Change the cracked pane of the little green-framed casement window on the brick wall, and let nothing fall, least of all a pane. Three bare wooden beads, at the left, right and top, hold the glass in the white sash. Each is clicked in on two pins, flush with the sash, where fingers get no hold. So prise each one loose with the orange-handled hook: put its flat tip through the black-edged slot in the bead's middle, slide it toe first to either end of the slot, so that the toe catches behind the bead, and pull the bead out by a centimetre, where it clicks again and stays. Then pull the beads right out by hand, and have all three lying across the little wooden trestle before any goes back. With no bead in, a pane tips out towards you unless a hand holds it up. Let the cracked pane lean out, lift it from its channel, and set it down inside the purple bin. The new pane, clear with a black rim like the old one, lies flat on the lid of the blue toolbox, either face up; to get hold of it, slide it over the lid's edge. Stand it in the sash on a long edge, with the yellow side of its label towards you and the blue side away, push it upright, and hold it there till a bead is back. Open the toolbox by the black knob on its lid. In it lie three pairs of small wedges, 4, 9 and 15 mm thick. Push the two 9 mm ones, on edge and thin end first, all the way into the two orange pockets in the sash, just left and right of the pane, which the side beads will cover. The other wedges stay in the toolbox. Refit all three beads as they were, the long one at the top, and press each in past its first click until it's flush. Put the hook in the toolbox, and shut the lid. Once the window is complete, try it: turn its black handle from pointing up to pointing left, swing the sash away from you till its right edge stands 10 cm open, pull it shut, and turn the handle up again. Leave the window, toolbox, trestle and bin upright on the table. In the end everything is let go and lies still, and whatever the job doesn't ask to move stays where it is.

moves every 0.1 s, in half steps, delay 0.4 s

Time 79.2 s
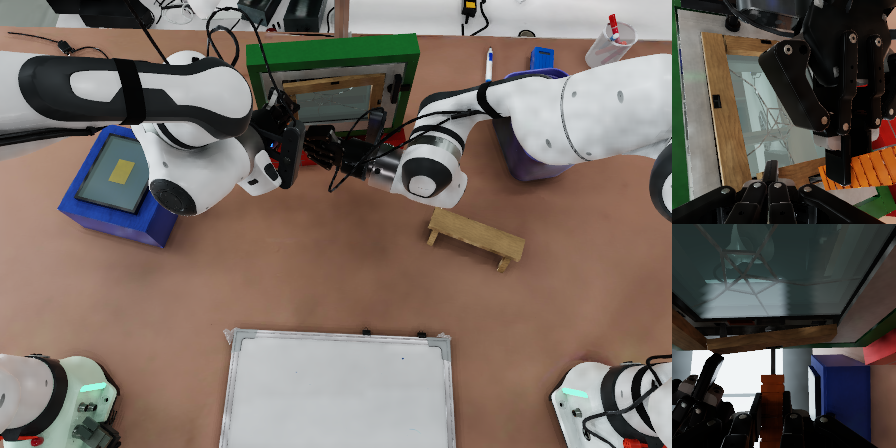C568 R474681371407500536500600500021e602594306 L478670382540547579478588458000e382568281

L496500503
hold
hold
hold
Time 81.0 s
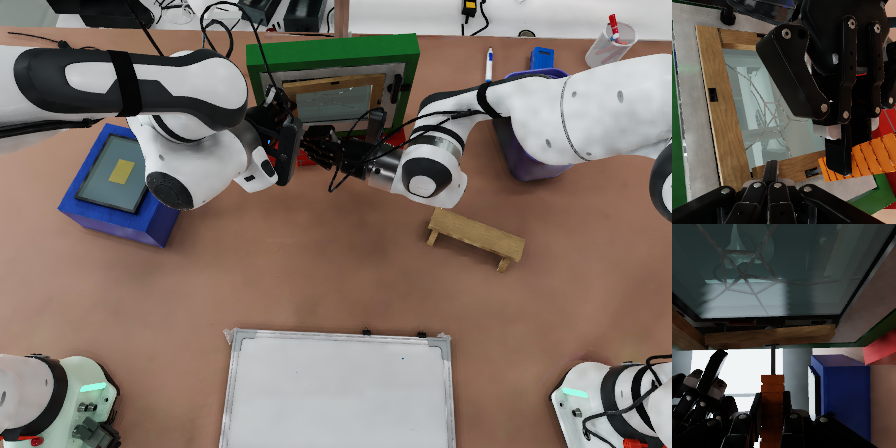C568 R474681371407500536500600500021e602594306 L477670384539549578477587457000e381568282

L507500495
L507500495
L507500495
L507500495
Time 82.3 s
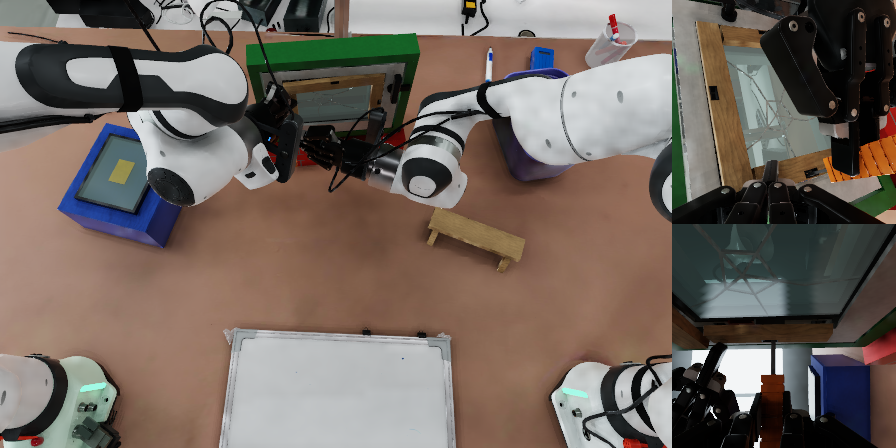C568 R474681371407500536500600500021e602594306 L477671385539549578477587457000e382569283

R500498496
R502498492
R502496487
R504496484
R504496484
R504496487
R504494491
R504494491
R504494491
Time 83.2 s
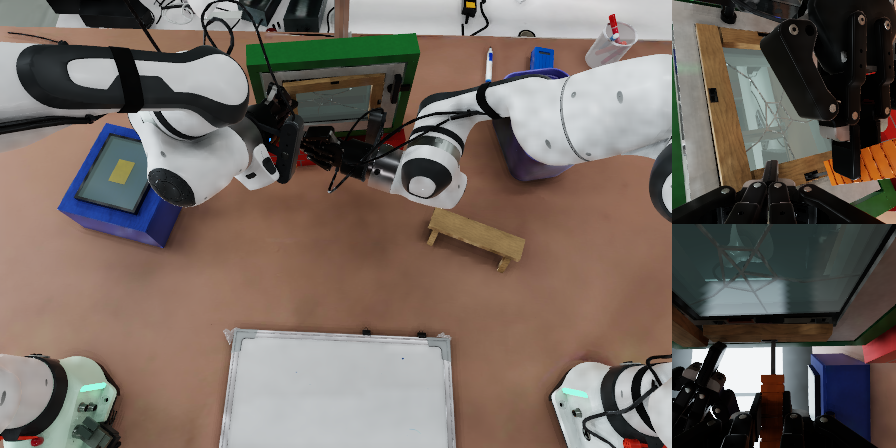C568 R474682371407500536500600499021e602594306 L477671384539549578477587457000e382569283

R504494491
R504494491
R504494496
R504494500
R504494506
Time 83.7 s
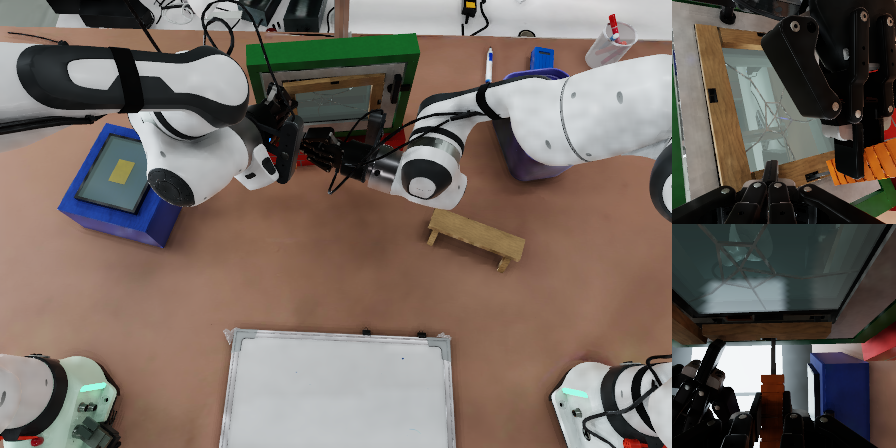C568 R474682370406500535500600499021e602594305 L477671384539549578477587457000e382569283

R503496508
R502496510
R503498508
R503500508
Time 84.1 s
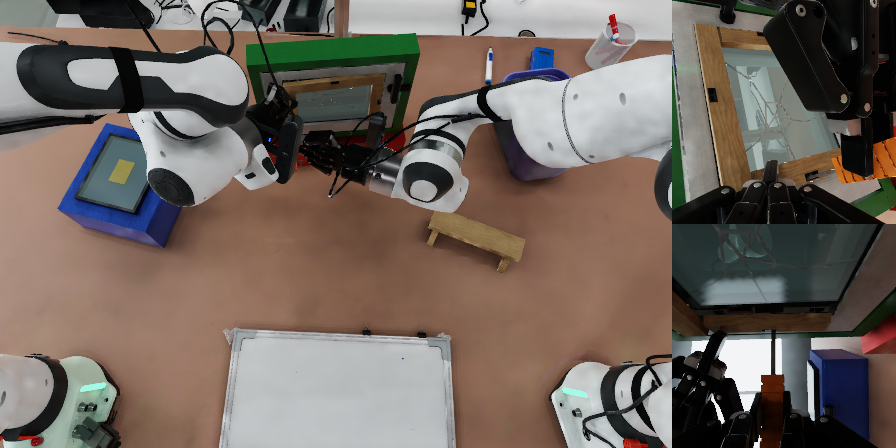C568 R474681368406500535500600499021e602593305 L477671385539549578477587457000e382569283

R501500507
R500500504
hold
hold
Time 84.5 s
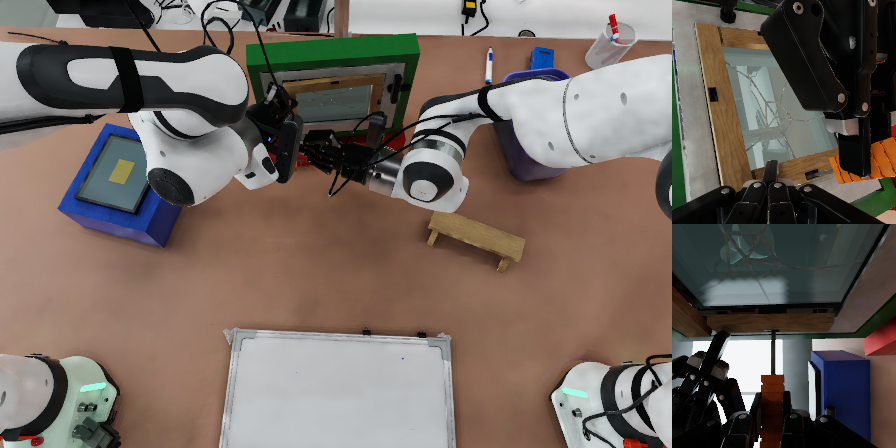C568 R474681369407500536500600500021e602593305 L477671385539549578477587457000e382569283

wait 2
R499500488
R502500474
R512500453
R524502434
R554504449
R582506474503500499490
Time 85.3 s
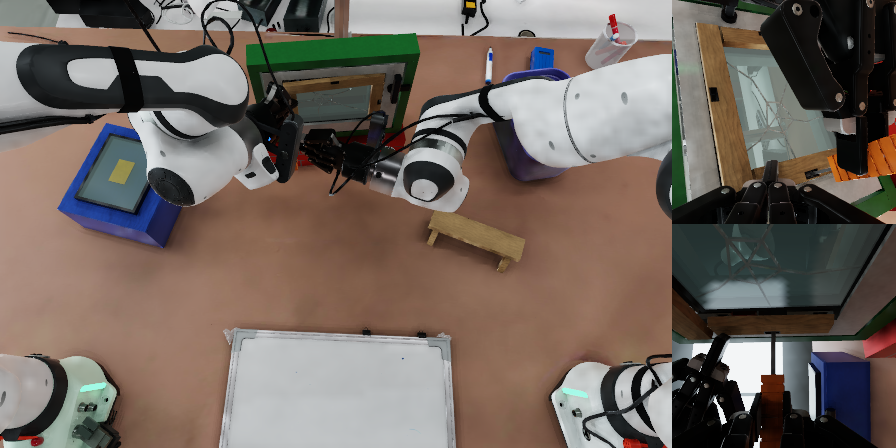C568 R474681369407500536499600500021e602592304 L477671385539549578477587457000e382569283

R591506496
R599506507504500497490 L492490485
R601508503504496497490 L486482471
R589504495502492496490 L482478464
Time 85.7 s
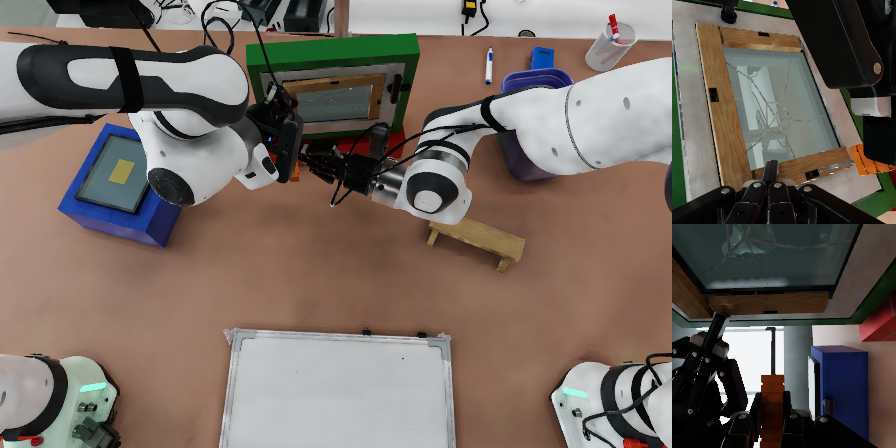C568 R478682363407499536499600500021e604590303 L477671385539549578477587457000e382569283

R590502489501492498490 L495470457
R591498487498492499490 L509460455
R586496485496492498490 L515458456
R589494482494492499490 L536466469
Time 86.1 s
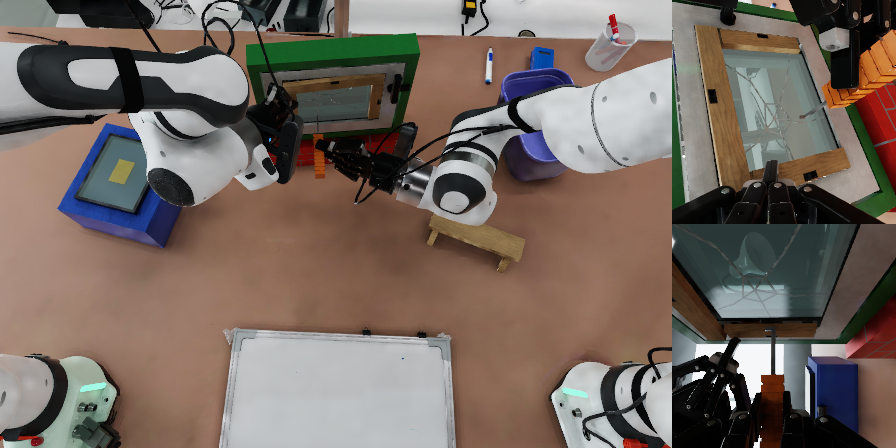C568 R492683367408499539500600503021e610587303 L478671383540549577477587456000e382569283

R593490479493492501490 L549474482
R587488478493492501490 L554482495503496504500
R585486482493492501490 L569488505503496504500
R580486486492492503490 L581498511
